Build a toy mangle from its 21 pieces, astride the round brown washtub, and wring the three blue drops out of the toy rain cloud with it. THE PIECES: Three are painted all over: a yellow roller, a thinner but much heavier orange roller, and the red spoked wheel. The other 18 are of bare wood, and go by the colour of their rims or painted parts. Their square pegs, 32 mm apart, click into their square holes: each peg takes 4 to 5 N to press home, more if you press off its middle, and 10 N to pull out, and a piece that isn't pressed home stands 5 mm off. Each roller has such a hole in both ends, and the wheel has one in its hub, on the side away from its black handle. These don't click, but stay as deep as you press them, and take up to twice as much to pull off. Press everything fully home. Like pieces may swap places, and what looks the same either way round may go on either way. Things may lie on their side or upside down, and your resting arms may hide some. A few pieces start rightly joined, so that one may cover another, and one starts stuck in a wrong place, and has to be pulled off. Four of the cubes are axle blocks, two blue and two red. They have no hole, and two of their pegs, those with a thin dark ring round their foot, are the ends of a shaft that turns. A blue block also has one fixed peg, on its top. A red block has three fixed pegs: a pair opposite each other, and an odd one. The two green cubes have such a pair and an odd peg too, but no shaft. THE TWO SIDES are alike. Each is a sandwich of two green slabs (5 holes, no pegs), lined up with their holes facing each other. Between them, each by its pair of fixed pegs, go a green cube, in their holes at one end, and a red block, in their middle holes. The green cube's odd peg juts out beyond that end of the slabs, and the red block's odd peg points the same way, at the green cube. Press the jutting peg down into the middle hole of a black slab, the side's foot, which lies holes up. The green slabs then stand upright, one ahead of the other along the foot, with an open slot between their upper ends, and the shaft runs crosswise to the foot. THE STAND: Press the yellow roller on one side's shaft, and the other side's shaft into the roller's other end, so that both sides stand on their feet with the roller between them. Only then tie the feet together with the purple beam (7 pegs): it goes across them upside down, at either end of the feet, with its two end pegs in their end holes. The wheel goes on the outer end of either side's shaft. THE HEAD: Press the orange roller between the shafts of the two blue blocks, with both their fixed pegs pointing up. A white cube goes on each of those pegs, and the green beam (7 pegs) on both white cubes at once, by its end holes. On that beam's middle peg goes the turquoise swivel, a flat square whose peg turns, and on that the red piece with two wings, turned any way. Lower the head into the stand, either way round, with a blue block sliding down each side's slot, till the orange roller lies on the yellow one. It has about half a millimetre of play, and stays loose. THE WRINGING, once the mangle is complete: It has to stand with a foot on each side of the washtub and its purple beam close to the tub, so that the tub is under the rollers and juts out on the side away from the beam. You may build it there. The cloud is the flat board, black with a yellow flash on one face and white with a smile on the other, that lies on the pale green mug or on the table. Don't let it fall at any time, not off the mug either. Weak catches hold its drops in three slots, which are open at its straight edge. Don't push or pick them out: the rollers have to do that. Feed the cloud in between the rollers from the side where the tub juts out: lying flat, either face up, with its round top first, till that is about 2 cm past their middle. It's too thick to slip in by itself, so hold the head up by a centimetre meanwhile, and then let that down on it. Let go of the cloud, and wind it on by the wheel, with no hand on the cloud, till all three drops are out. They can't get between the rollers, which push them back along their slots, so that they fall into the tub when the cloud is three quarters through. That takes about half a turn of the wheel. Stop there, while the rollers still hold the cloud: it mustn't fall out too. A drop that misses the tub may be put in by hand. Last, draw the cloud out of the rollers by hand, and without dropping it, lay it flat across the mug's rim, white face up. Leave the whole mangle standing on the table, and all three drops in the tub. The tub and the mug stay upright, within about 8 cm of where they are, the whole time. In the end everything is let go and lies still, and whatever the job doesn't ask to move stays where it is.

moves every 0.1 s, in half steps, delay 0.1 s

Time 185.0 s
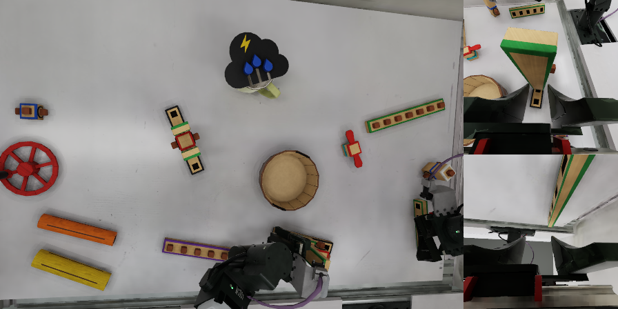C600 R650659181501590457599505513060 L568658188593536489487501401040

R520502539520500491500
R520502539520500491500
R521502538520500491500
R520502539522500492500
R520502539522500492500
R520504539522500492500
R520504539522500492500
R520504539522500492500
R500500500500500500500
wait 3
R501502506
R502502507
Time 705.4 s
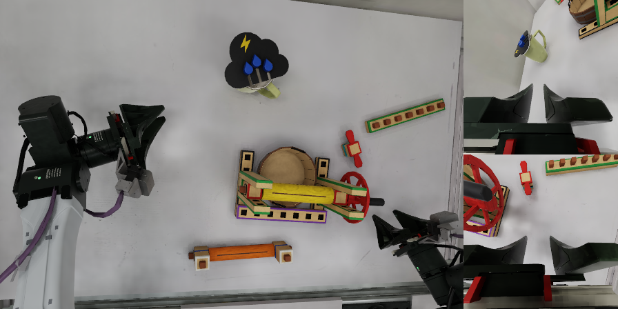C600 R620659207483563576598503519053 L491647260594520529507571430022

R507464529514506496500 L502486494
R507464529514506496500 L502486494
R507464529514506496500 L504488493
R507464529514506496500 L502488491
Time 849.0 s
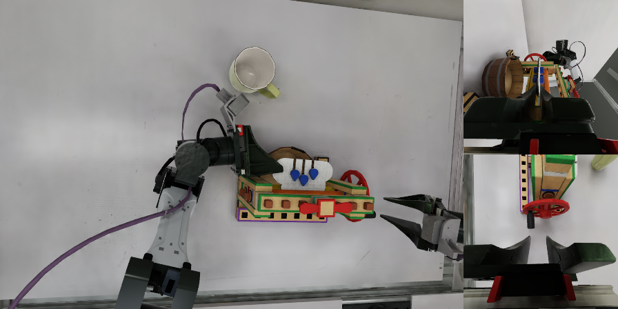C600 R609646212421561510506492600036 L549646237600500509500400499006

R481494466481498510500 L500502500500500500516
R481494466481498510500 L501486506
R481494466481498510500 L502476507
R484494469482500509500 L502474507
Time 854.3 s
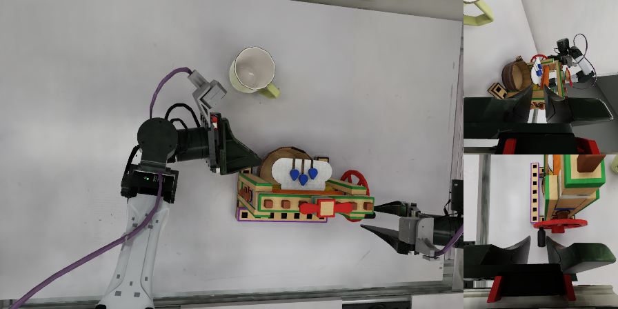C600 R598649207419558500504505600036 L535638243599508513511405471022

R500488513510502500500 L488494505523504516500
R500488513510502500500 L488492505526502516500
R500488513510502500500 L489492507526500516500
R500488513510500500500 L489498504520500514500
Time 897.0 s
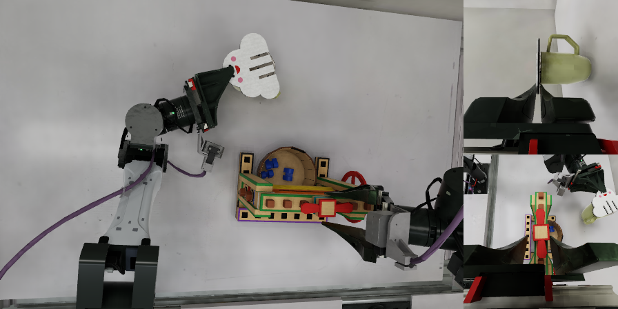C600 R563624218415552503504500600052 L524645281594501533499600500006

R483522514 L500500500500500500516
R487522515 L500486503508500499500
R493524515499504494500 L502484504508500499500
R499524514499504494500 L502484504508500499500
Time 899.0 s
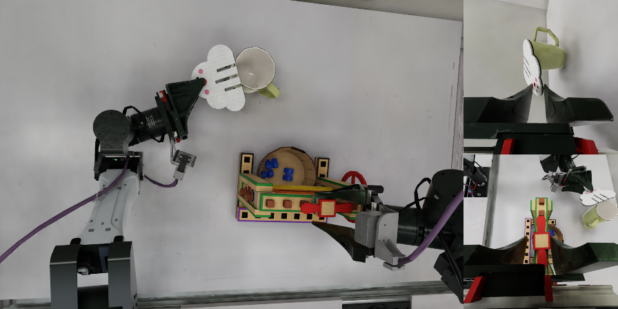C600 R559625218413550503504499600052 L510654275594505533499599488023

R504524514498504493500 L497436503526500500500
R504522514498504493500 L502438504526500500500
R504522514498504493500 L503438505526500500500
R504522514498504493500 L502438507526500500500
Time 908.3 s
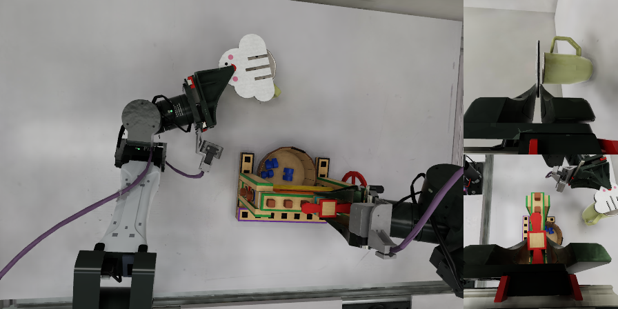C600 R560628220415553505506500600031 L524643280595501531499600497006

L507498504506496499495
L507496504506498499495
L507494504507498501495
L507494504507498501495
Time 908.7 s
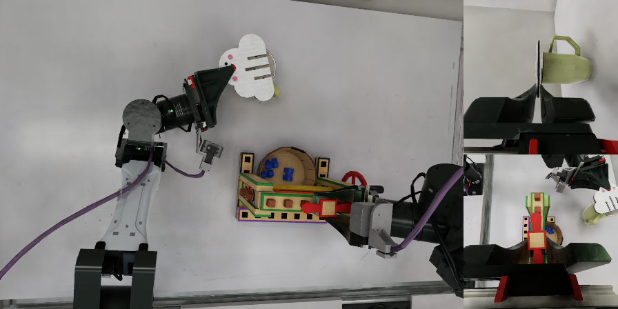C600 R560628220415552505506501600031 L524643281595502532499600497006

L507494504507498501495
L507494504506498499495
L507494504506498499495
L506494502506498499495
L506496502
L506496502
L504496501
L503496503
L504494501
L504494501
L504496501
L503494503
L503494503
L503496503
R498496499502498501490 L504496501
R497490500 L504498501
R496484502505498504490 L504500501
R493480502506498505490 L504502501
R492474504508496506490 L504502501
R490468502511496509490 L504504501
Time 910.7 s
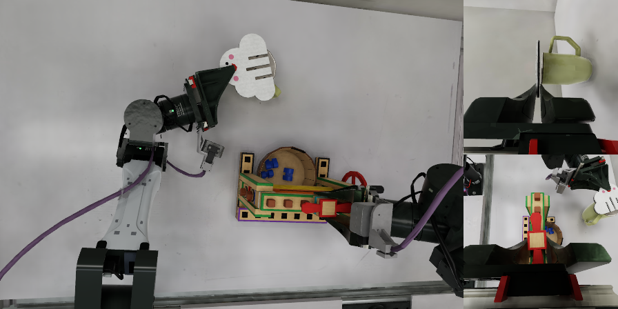C600 R560628220415552505506501600031 L524644281595501532499600498006

R490468502511496509490 L504502501
R490468502509496508490 L506502502
R489468504509496508490 L506500502
R489468504509496508490 L504500501
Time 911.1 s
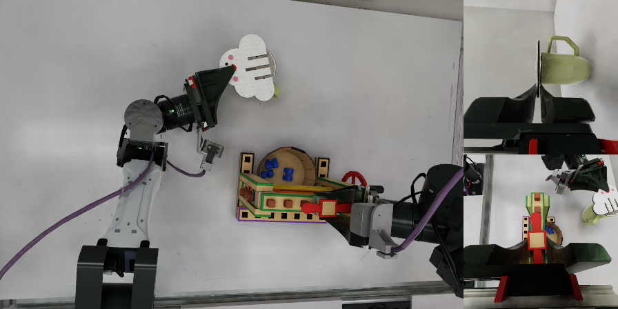C600 R560628220415552505506500600031 L524645281595501532499600498006

R489468504509496508490 L504498501
R489468504509496508490 L504498501
R488468505509496508490 L504498501
R486468504509496508490 L504498501
R486468504509496508490 L504498501
R483468504509496508490 L504498501
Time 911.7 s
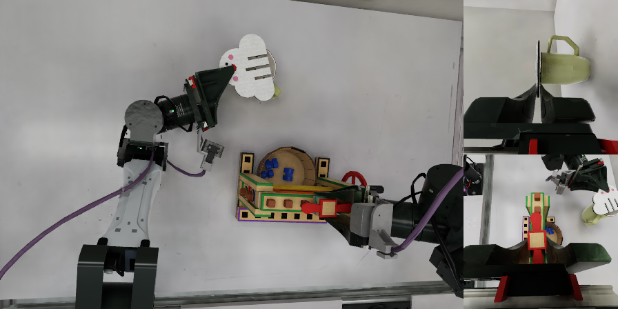C600 R560628220415552505506500600031 L524645281595501532499600498006

R483470504509496508490
R483472504508496506490
R483474504506498505490
R483478504506498505490
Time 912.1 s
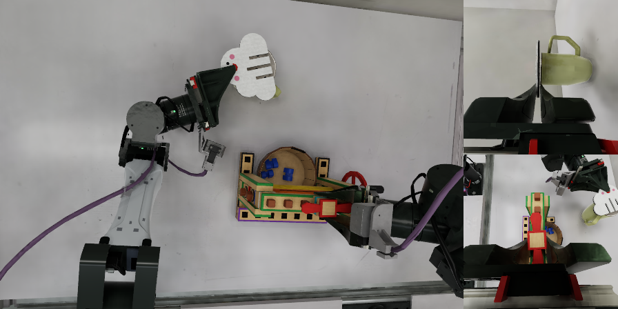C600 R560628220415552505506500600031 L525644281595501532499600500006

R486480504505498504490
R488484505
R488486505503500503490
R489488504
R489492504502500501490
R490494502
R490494502
R490494502
R490494502
R490494502
R490494502
R492494504
R492494504
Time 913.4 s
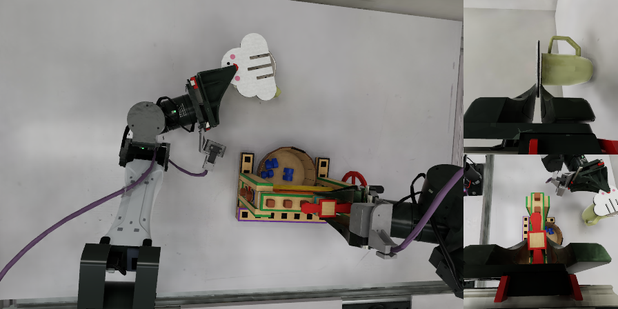C600 R560628220415552505506500600031 L525644281595500532499600500006

R495494503
R497494503
R497496503
R497496503
R497496503
R497496503
R497496503
R497496503
R497496503
R497496503
R497496503
R497496503 L499504502
R496496502 L499504502
R496496502 L500506500
R496496502 L500504500
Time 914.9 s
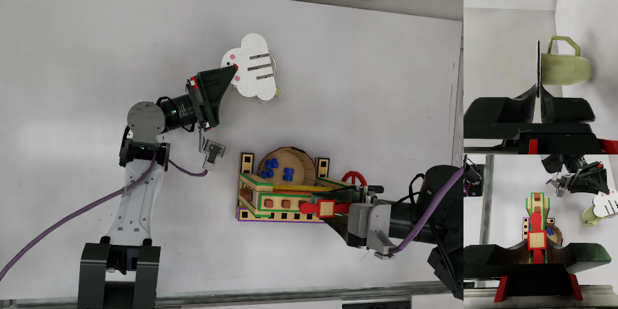C600 R559628220415552505506500600031 L525645281595501532499600500006

R496496502
R497496500
R499500502
R499502502
R499504502
R499506502
R502510501498500499490
R503512500
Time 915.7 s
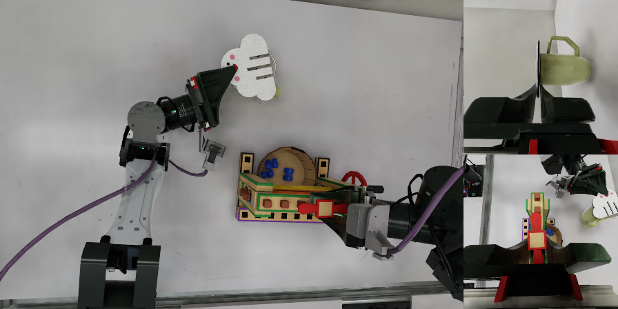C600 R558627220415552506506500600031 L525645281595501532499600500006

R503514500497502497490
R506516499
R506518499495502496490
R506520499495502496490
R506520499495502496490
R506518499495502496490
R506520499495502496490
R506520499495502496490
R506518499495502496490
R506520499495502496490
R506518499495502496490
R506518499495502496490
R506518499495502496490
R506518499495502496490
R506518499495502496490
R506518499495502496490
R504518498
R504516498
R505514497
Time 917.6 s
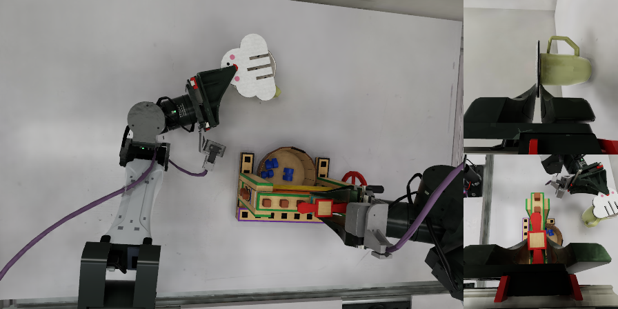C600 R558628220415552505507500600031 L525645281595501532499600500006

R505514497
R504514498
R504514498
R505514497
R504514498
R505514497
R505514497
R504514498
R504514498498502496524 L499500502500500500540
R505514497498502496524 L500500500500500500540
R505516497497500495520 L500500500500500500538
R508518494494500495500 L500498500500500500507
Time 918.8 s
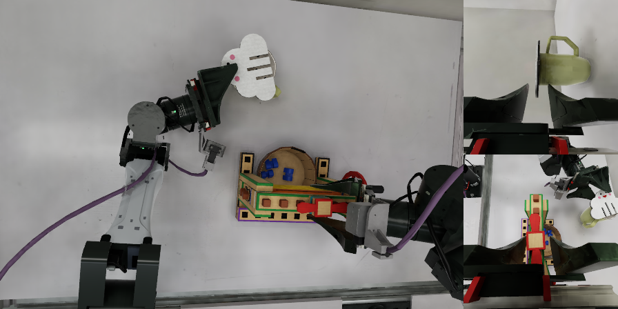C600 R558627221414551506507499600054 L525645281595501532499600500044

R508520491492500494500
R508520491492500494500
R508518491492500494500
R508518491494500495500
R508518491494500495500
R508520491492500494500
R508520491492500494500
R508520491492500494500
R508520491492500494500
R508518491492500494500
R508518491494500495500
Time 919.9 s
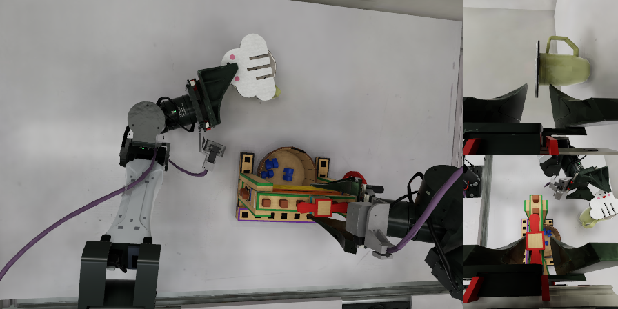C600 R558627221414551506507499600054 L525645281595501532499600500048

R508518491494502495500
R508518494494502495500
R508518494494502495500
R508518494494500495500
R506518492494500495500
R506518492494500495500
R506516492494502495500
R508516494494502495500
R508518494494500495500
R508518494494500495500
R512512495494502495500 L496498499
R515508497494502495500 L493496499
R524498496494502495500 L487496497
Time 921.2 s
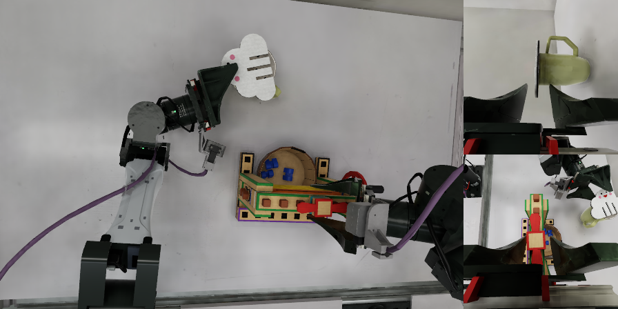C600 R558627221414551506507500600054 L525646281595501532499600499048

R527486496495502496500 L481498495
R539474496 L471498492
R552466493 L466498485
R559458488 L462494480
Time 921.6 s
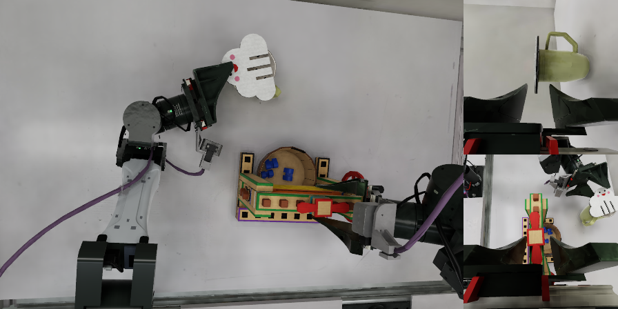C600 R560625221415553507508500600054 L522646281594501534499600498048

R558456483 L465486476
R547462477496496499500 L474478478506504499500
R540470473494494501500 L478470479508504499500
R534476471494494501500 L481468479508506499500
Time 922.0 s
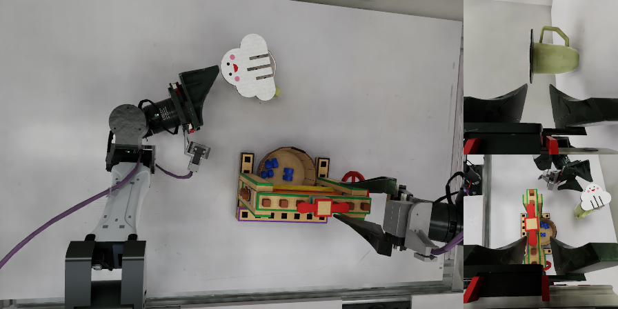C600 R568619223416554508510499600054 L517649280594502535499600496048

R532476474494496501500 L482468480508506499500
R529480477494496501500 L484472482508504499500
R522482479 L484474482506504499500
R521484481496496502500 L485476480506504499500
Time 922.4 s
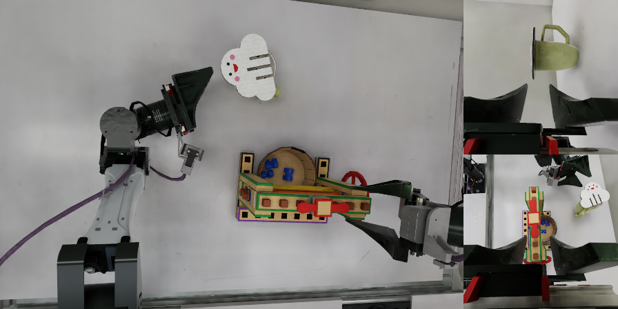C600 R572616222416554508509499600054 L514648279594502535499600497048

R518488481495498503500 L484474482506504499500
R517490483495498503500 L486474483506504499500
R515492484495498503500 L487474484506504499500
R510490485 L491474485506504499500
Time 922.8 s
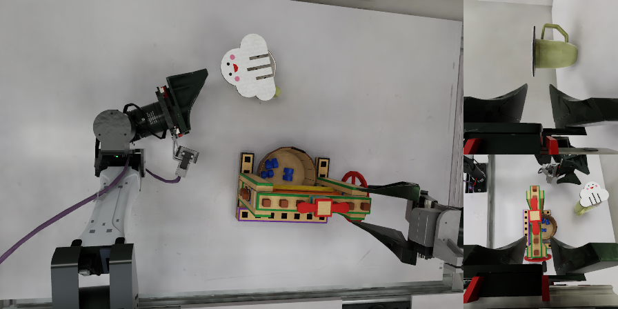C600 R573615221416554507508500600054 L511648278594502535499600497048

R509492486 L494476485506504499500
R506492487 L497476487506504499500
R506494487 L500478487506504499500
R507494488 L500478487506504499500
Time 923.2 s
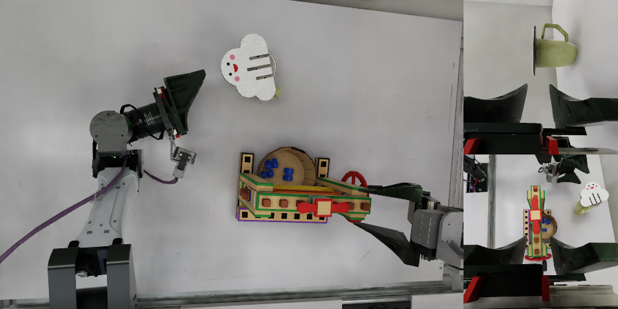C600 R574615221416554507508500600054 L510648277594502534499600498048

R506494489 L499478489
R506494489 L499478489
R506494489 L499478489
R506496489 L499480489
R506496489 L499480489
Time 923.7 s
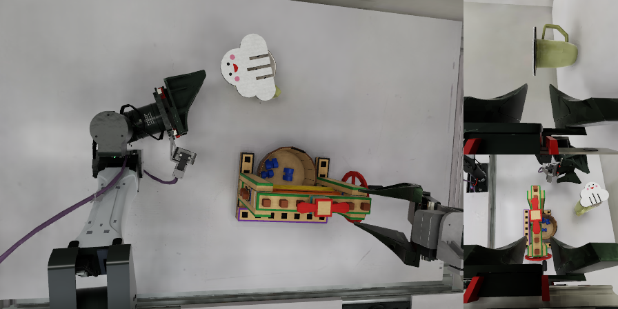C600 R574615221416554507508500600054 L510648277594502534499600498048

R506496489 L499478489
R505496491 L499480489
R504496493 L499480489
R504496493 L499480489
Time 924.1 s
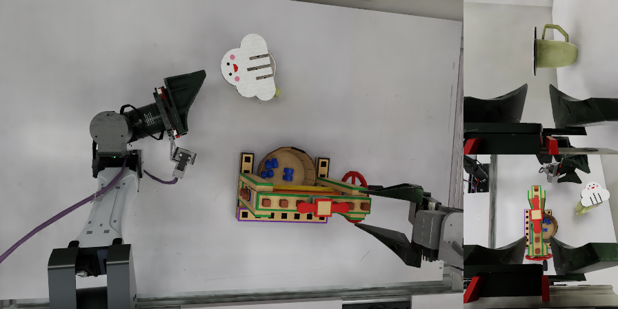C600 R574615220416554506508501600054 L510648277594502534499600498048

R504496493 L499480489
R504496493 L499480489
R504496493 L499480492
R504496493 L499484494
R504496493 L500492497
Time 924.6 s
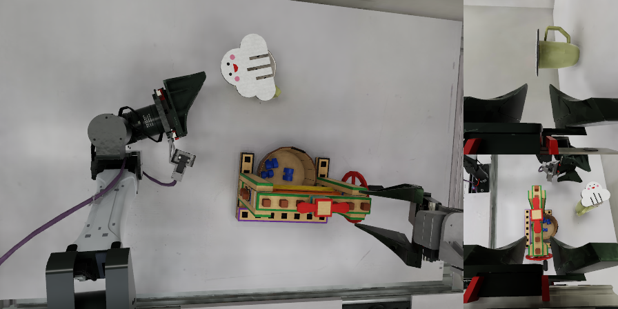C600 R574615220416554506508501600054 L510645276594501533499600500048

R502496494
R501496496 L500504500
R500496497 L500504500
L500504500
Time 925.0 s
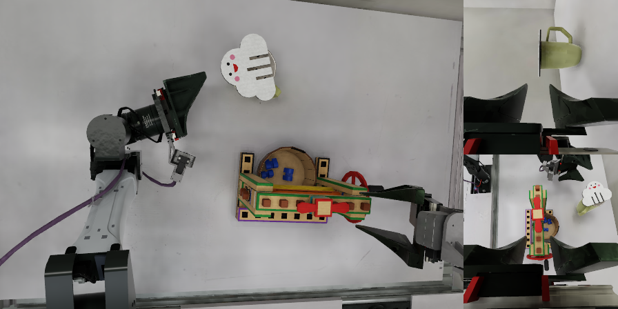C600 R575615219416553505507502600054 L510645276595501533499600501048

hold
L500504500
hold
hold
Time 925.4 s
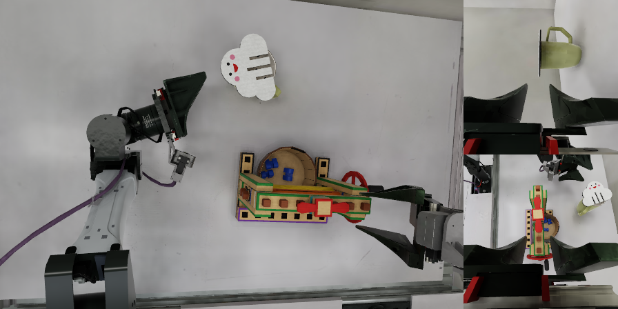C600 R575615219416553505507502600054 L510645276595501533499600501048

hold
hold
hold
hold
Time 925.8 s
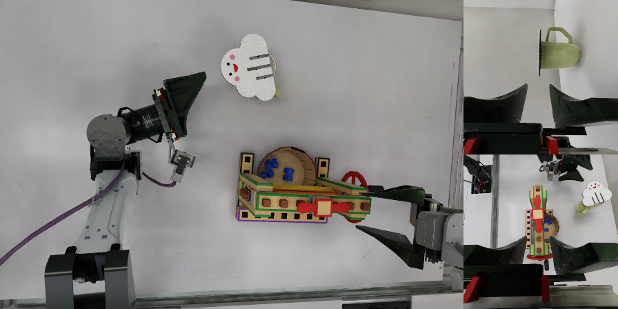C600 R575614219416553505507502600054 L510645276595501533499600500048

hold
hold
hold
hold
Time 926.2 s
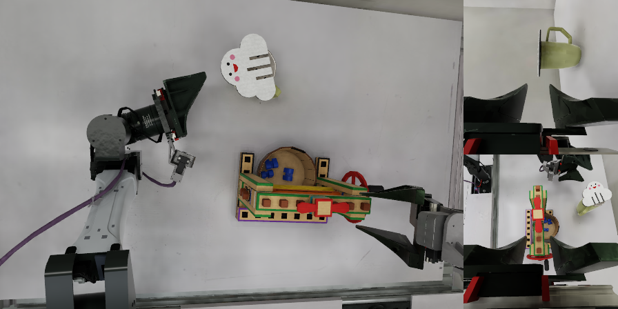C600 R575614219416553505507502600054 L510645276595501533499600500048

done
